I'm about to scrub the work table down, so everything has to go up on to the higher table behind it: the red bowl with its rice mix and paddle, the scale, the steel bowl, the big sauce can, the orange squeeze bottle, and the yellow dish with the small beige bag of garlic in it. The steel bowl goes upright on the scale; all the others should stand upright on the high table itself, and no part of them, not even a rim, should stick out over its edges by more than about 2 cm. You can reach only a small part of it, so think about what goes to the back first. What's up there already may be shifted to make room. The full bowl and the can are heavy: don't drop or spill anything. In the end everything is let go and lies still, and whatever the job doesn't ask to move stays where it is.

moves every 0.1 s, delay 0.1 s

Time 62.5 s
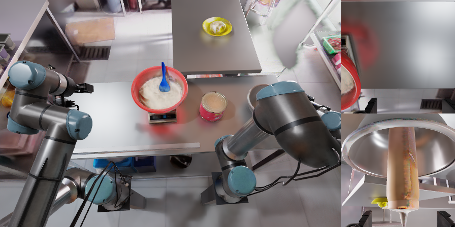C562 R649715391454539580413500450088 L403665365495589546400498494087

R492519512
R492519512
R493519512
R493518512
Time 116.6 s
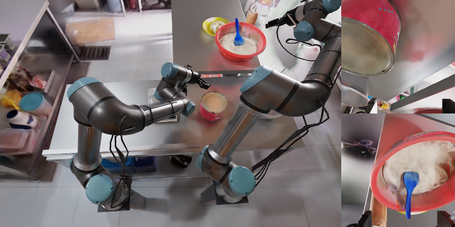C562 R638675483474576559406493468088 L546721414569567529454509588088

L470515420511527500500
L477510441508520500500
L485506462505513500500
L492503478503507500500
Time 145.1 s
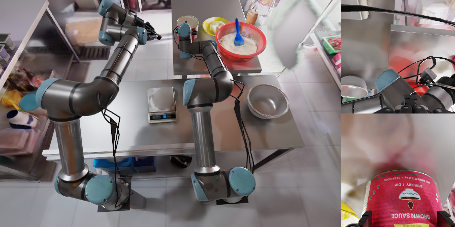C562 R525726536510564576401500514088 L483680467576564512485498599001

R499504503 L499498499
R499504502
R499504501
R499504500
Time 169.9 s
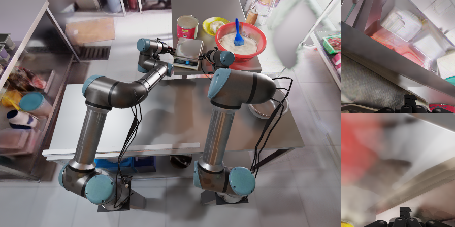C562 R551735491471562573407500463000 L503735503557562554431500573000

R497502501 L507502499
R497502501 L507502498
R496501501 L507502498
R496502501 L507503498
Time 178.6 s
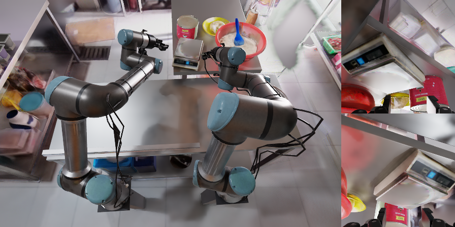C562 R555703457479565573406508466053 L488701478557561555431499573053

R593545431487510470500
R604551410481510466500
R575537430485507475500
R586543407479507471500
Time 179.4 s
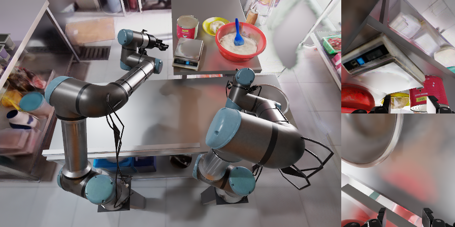C562 R599725416527583549416545469053 L488701478557561555431499573053

R549527409477502481500
R542523414478502483500
R530517433483501488500
R520511453488501492500
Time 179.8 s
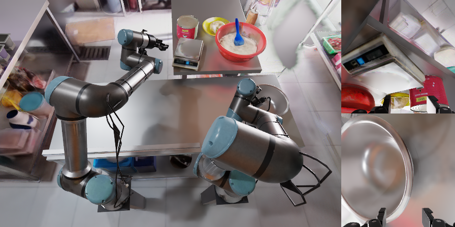C562 R611731395541585534423552462053 L488701478557561555431499573053

R512507470492501495500
R507504484496500497500
R503502492
R502501496
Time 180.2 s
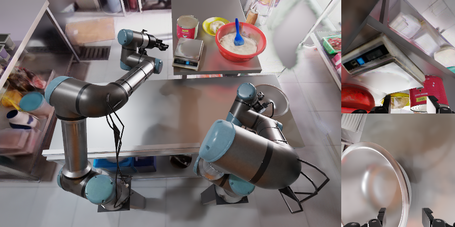C562 R615734386546585527426553458053 L488701478557561555431499573053

hold
hold
hold
hold
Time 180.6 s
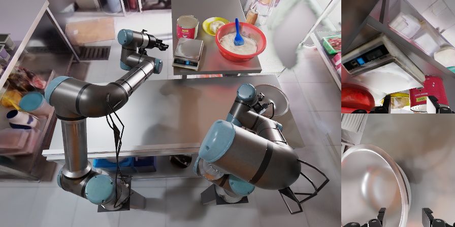C562 R615734386546585527426553458053 L488701478557561555431499573053

hold
R502505502
R504511503
R506516504
R507519505
R507519505
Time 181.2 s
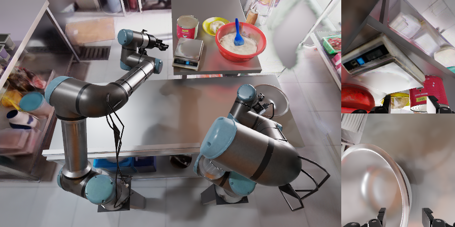C562 R616736386546585527427553458053 L488701478557561555431499573053

R507518504
R506516504
R506515503
R505513503
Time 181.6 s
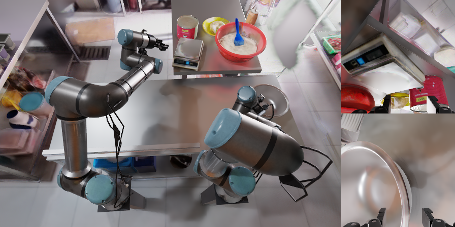C562 R618739387546585527426553458053 L488701478557561555431499573053

R505512503
R505511503
R504510503
R504510503
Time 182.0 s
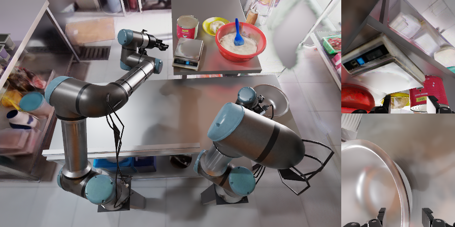C562 R619742388546585527426553458053 L488701478557561555431499573053

R504509502
R503508502
R503507502
R503507502
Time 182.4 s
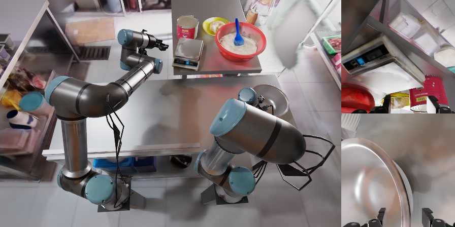C562 R620744389546585527426553458053 L488701478557561555431499573053

R502506501
R502506501
R502505501
R502505501
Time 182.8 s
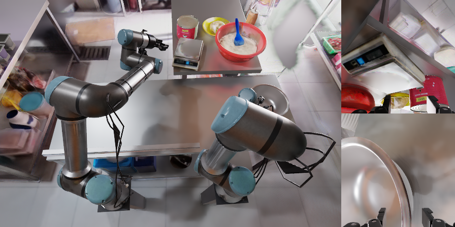C562 R621746389546585527426553458053 L488701478557561555431499573053

R502505501
R501504501
R501504501
R501504501
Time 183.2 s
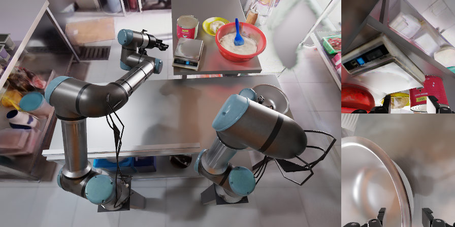C562 R621747389546585527426553458053 L488701478557561555431499573053

R502504501
R502505502
R502505502
R501504502
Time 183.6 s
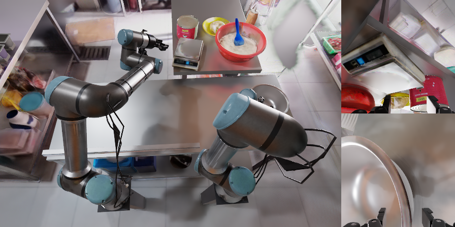C562 R622747389546585527426553458053 L488701478557561555431499573053

R501503501499501500460
R501502501499501500460
R500501501499501500460
hold
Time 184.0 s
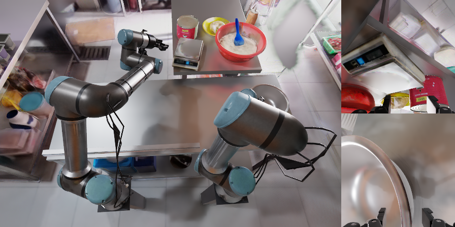C562 R622748390546585526426553458041 L488701478557561555431499573053

R500500501500500500460
R500500501500500500475
R500499501500500500486
R500499500500500500486
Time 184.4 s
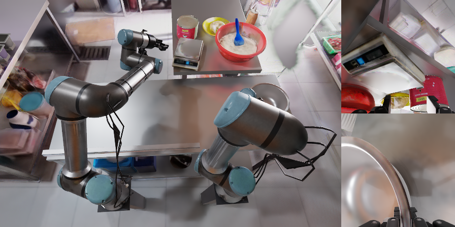C562 R622748390546585525426553458015 L488701478557561555431499573053

R500499500500500500486
hold
hold
hold
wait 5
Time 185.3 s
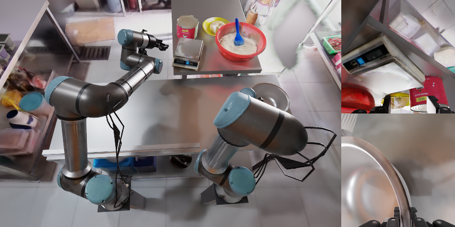C562 R622748390546585526426553458015 L488701478557561555431499573053

R500496500
R500491500501499501490
R497481500
R494473501
R482463504
R471457506
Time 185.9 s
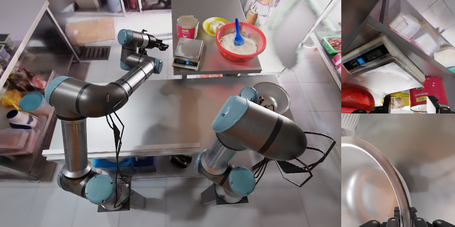C562 R621743390545585526426552458015 L488701478557561555431499573053

R456451508
R445447510
R437445511
R431445511
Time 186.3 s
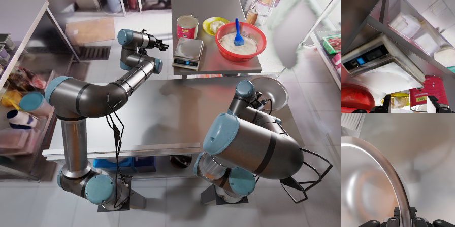C562 R612733391545585527426552458015 L488701478557561555431499573053

R428445512
R445458509
R444458509
R442458509
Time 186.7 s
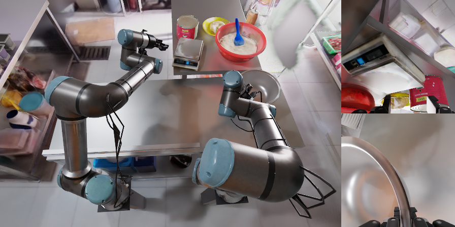C562 R596721394545585526426552458015 L488701478557561555431499573053

R436454511
R430450512
R427448512
R425447512
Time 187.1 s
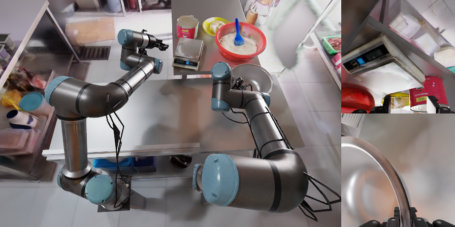C562 R582711396545585526426552458015 L488701478557561555431499573053

R443460509
R443461509
R441460509
R435456511
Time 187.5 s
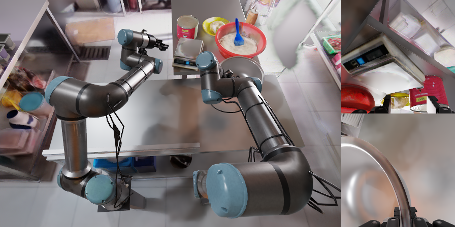C562 R564699399545585527426552458015 L488701478557561555431499573053

R430452512
R427450512
R444461509
R461473506
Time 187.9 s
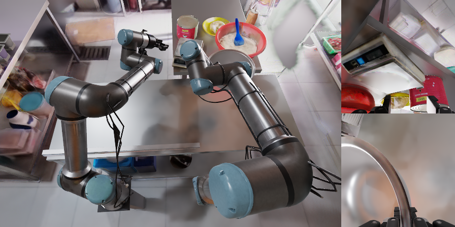C562 R550689401545585527426552458015 L488701478557561555431499573053

R478485503
R489493502
R495497501
hold
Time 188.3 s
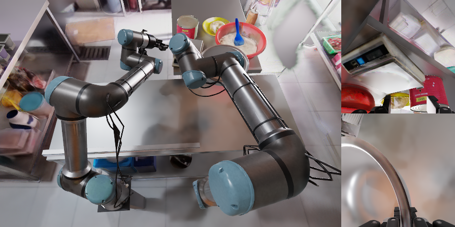C562 R542683402545585527426553458015 L488701478557561555431499573053

R503502500
R504503500
R504503500
R504503499
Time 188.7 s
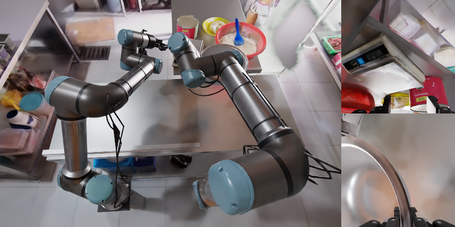C562 R542683403545585527426553458015 L488701478557561555431499573053

R503502499
hold
hold
hold
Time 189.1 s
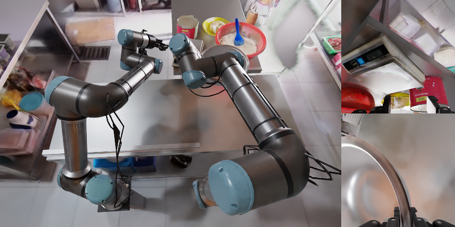C562 R543684402545585527426553458015 L488701478557561555431499573053

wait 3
R497500505500499500490
R493502520499495500490
R486505542498490501490
R479510567498483502490
R473516592498477503490
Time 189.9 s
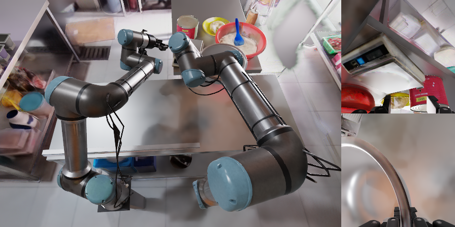C562 R540684408544586528428552454015 L488701478557561555431499573053

R469522612498471503490
R466529627499467503490
R474524601499474502490
R475528605500472501490
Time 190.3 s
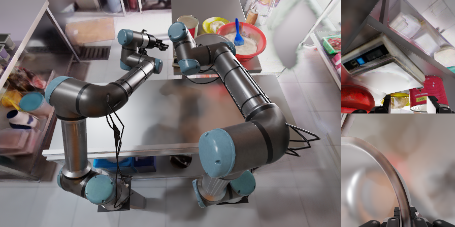C562 R532689435533587536440549437015 L488701478557561555431499573053

R477532606501471499490
R477536609503469498490
R480537606504470497490
R483535592504473497490
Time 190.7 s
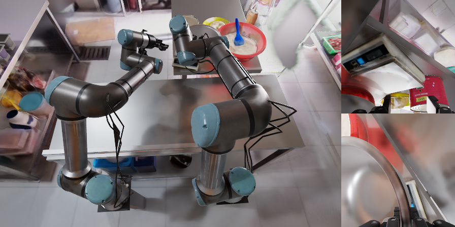C562 R527696456525587542454549426015 L488701478557561555431499573053

R488528570503479498490
R493519546502486498490
R496512527501492499490
R499507514501496499490
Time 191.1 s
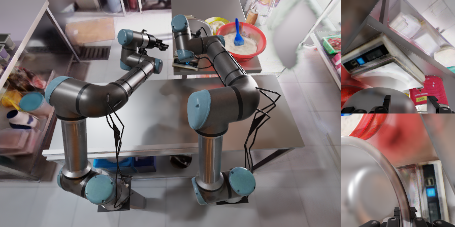C562 R523703474518585549470552420015 L488701478557561555431499573053

R500504507
R501502504
R501501502
hold
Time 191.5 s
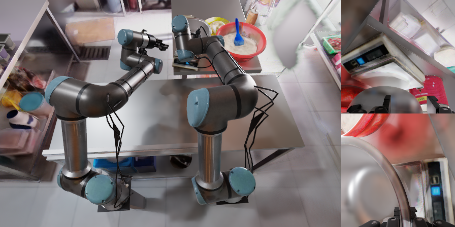C562 R522704477518585550472553420015 L488701478557561555431499573053

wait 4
R500503500
R500506500
R500509500
R500511499
R500511499
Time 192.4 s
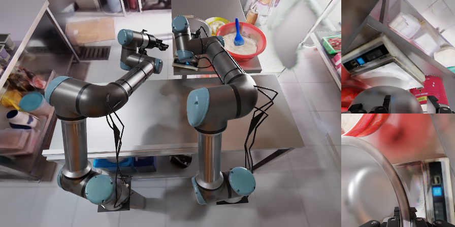C562 R523705477518585550472553420015 L488701478557561555431499573053

R500510499
R500510499
R500509499
R500508499
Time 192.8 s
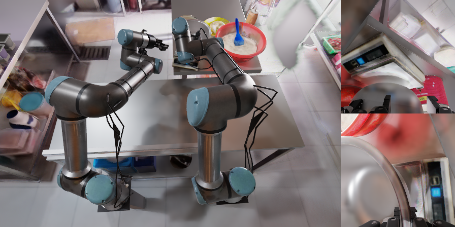C562 R523707477518585550472553420015 L488701478557561555431499573053

R500508499
R500507500
R500506500
R500506500
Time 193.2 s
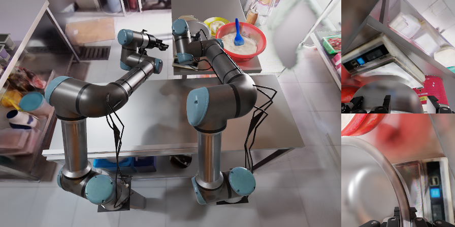C562 R523709477518585550472553420015 L488701478557561555431499573053

R499506499
R499506499
R499506499
R499505499
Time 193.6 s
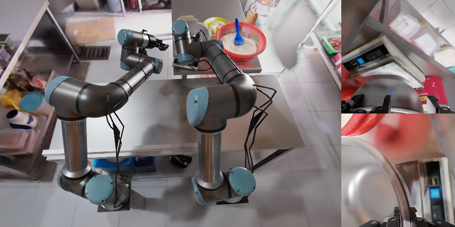C562 R523709477518585550472553420015 L488701478557561555431499573053

R500505499
R499505499
R499506499
R499506499
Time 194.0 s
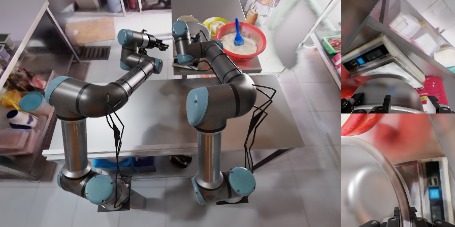C562 R523710477518585550472553420015 L488701478557561555431499573053

R499505499
R499504499
R499503499
R499502499
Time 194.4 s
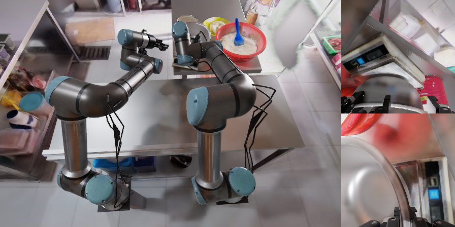C562 R523711477518585550472553420015 L488701478557561555431499573053

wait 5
R501501501
R501502501
R501502501
R500503500
